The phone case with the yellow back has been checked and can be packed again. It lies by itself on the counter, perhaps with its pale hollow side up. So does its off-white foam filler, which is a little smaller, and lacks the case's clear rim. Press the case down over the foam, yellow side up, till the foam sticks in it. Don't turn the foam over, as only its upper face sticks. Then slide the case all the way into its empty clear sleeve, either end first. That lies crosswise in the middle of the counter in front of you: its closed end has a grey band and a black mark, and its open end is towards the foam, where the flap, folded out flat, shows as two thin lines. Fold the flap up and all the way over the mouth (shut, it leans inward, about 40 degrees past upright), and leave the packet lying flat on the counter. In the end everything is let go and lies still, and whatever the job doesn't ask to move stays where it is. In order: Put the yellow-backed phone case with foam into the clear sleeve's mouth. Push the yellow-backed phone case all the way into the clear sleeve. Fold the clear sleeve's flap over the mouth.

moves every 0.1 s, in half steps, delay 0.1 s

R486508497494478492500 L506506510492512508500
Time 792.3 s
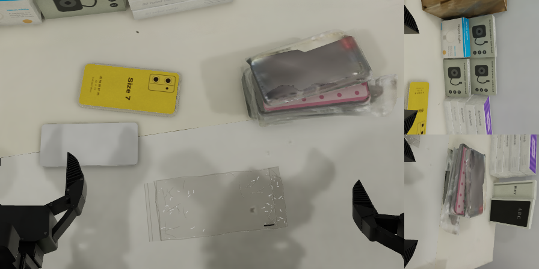C575 R562691289479558579596498528094e594624166 L442689298500525597600503499095e447641161

R473516494487454485500 L510512517484522517500
R471512499488446481500e614506572 L510504525482526523500e411496522
R471512499490446481500e609504586 L510504525482528523500e407494529
R468514497488444481500 L517504525485530521500
R468516497488446481500 L517506525483528521500
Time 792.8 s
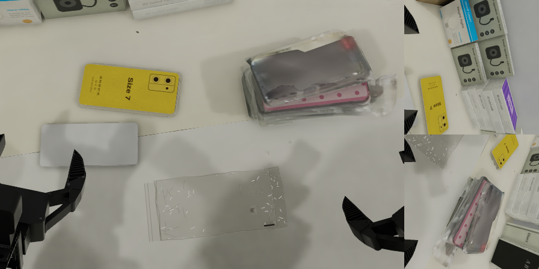C575 R554696287457572555572491569094e614625182 L444693303516542589595518475095e433641166

R467514498488446483500 L515506524483528521500
R470516497486446482500 L514502526485528521500
R471516499488446481500 L512506526483526521500
R469516499488444481500 L514506526483528521500
R472518497488446481500 L514504526485528521500
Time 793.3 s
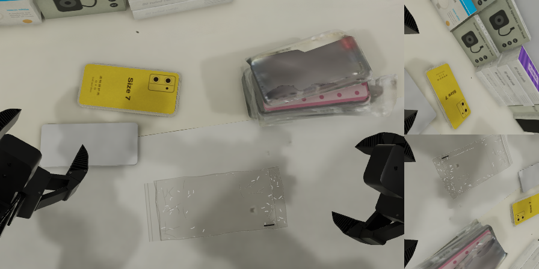C575 R546700284450584520528494596094e628625211 L447696308527561575581528449095e418641180

R473518500492446482500 L514506526483528521500
R472518497496446483500 L514510526482528523500
R471518499501446486500 L510508527482528523500
R472518497509444490500 L513508524483528521500
R476518496512444491500 L510506527485526521500
